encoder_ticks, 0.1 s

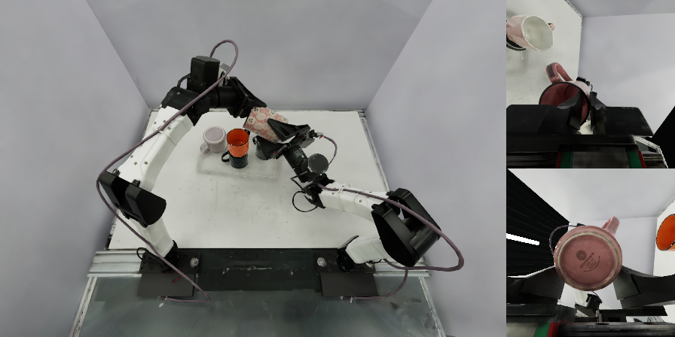R joints 35 84 36 65 2 101, 335 -29 338, 79 52 31, 14 33 -93, 81. L joints -27 105 116 -40 28 -69, 392 -9 386, 49 -76 -43, 13 -43 90, 12. Camera -112 12 858, 51 0 -86, 0 -100 0
2447,3008,2461,2791,2075,3198,81,1746,3239,3365,1590,2369,1266,12

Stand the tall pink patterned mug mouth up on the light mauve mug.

2447,3005,2461,2793,2082,3202,65,1747,3239,3375,1585,2377,1275,0
